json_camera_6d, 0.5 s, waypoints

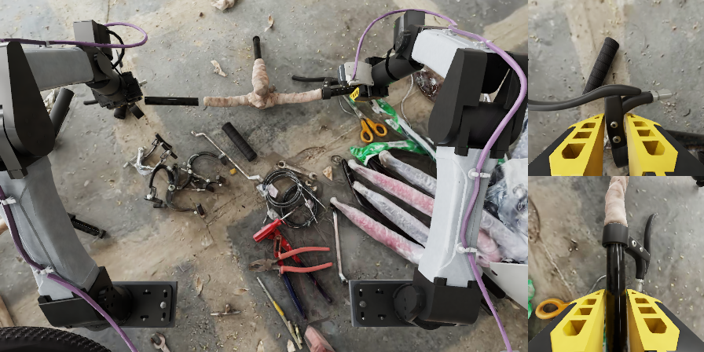R 241 -232 809, -45 11 89, -9 -99 8, 22. L -352 -202 777, -12 -2 99, 93 -35 11, 22. Camera 799, 0 -26 -97
{"right": {"position": [0.241, -0.232, 0.809], "rotation": [-0.890, 0.048, -0.454, -0.093, -0.993, 0.077], "gripper": 0.022}, "left": {"position": [-0.352, -0.202, 0.777], "rotation": [-0.345, -0.937, -0.059, 0.931, -0.350, 0.107], "gripper": 0.022}}

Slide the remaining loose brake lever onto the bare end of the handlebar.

{"right": {"position": [0.241, -0.232, 0.809], "rotation": [-0.890, 0.050, -0.454, -0.094, -0.993, 0.075], "gripper": 0.000}, "left": {"position": [-0.350, -0.212, 0.775], "rotation": [-0.359, -0.930, -0.077, 0.925, -0.366, 0.105], "gripper": 0.000}}
